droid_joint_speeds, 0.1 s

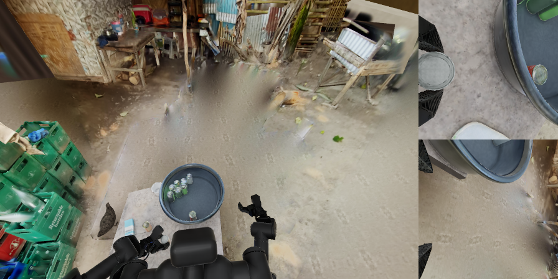R joints 8 -8 -18 -115 11 45 40, 481 -339 198, 78 21 -59, 26 -97 0, 95. L joints 21 70 -20 -131 46 40 4, 280 226 124, 37 -35 -86, -71 -70 -2, 49. Camera -64 -55 1442, 68 -4 -73, -8 -100 -1

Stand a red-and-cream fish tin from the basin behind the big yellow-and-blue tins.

[0.00, 0.00, 0.00, 0.00, 0.00, 0.00, 0.00, 0.00, -0.05, -0.18, -0.23, 0.41, -0.39, -0.33, -0.21, 0.93]
